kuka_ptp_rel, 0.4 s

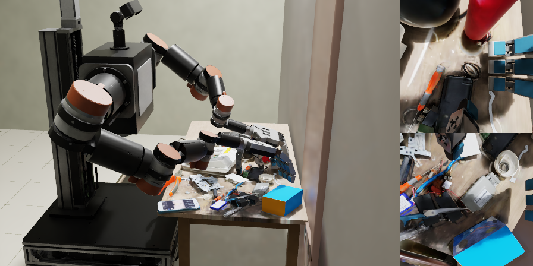R joints 149 -110 -2 42 -13 -38 -96, 510 -3 72, -20 -14 -97, -97 12 19, 141, tips -102 -35 149, -164 -200 127, -135 -220 124, -105 -237 123. L joints -144 -98 -162 -55 -165 -71 72, 568 178 32, -21 6 -98, 83 54 -14, 36, tips -102 65 136, -98 114 135, -71 129 132, -42 139 125. Camera 477 -1714 864, -10 93 -34, 99 10 0

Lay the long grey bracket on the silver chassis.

R: PTP_REL {A1 1.31, A2 -0.58, A3 -4.79, A4 -2.72, A5 2.11, A6 0.89, A7 4.22}
R: GRIP(141.5)
L: PTP_REL {A1 0.18, A2 -0.07, A3 0.00, A4 0.22, A5 0.16, A6 0.08, A7 -0.09}
L: GRIP(40.2)
